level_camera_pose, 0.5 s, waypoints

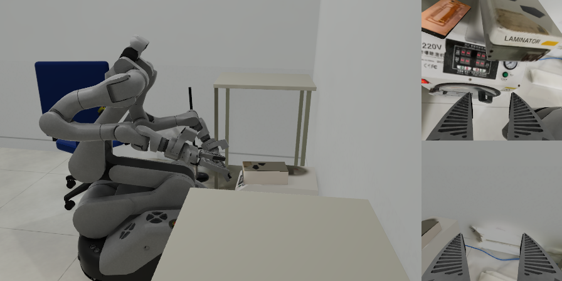R 54 590 1334, 93 36 5, 6 -1 -100, 119. L 98 905 1872, 50 81 -31, -15 -27 -95, 80. Base. Camera 1238, 0 34 94, 100 0 0
R513647584593536505506499400119 L525726718550581469485473405080 B500500500

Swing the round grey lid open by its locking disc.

R514647584593536505506499400119 L524744722534586462483466408073
